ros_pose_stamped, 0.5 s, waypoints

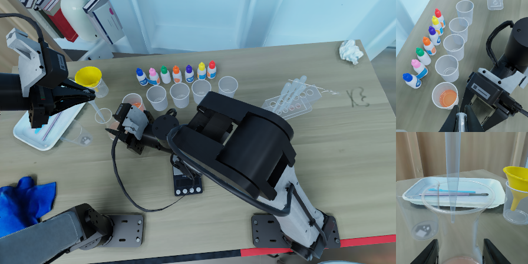R 255 217 55, 31 95 -6, 95 -32 0, 37. L 255 210 209, 33 -70 -63, -93 -37 -7, 6. Camera 55 -6 553, 34 1 -94, 0 -100 -1
right_pose: {position: {x: 0.2548, y: 0.2169, z: 0.0554}, orientation: {x: -0.592, y: -0.426, z: -0.554, w: 0.401}}
right_gripper: {position: 0.0367}
left_pose: {position: {x: 0.2547, y: 0.2096, z: 0.2086}, orientation: {x: 0.740, y: -0.517, z: 0.373, w: 0.216}}
left_gripper: {position: 0.0057}

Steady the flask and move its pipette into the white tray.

right_pose: {position: {x: 0.2556, y: 0.2158, z: 0.0554}, orientation: {x: -0.593, y: -0.427, z: -0.553, w: 0.400}}
right_gripper: {position: 0.0501}
left_pose: {position: {x: 0.2909, y: 0.2990, z: 0.2602}, orientation: {x: 0.883, y: -0.403, z: 0.240, w: 0.003}}
left_gripper: {position: 0.0002}
